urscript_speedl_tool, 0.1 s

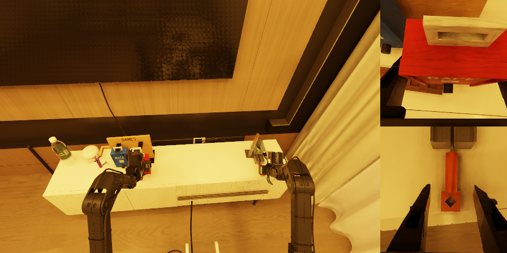R 442 917 572, 3 78 62, 100 0 -4, 42. L -254 838 556, -11 61 79, 99 2 12, 84. Camera 965, 1 71 71, 100 -1 0

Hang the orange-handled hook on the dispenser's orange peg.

speedl(in_tool([0.007, -0.001, -0.002, 0.02, 0.02, -0.01]), a=5) # right
rq_move(149) # right
speedl(in_tool([-0.005, -0.014, 0.055, 0.04, -0.01, -0.03]), a=5) # left
rq_move(82) # left
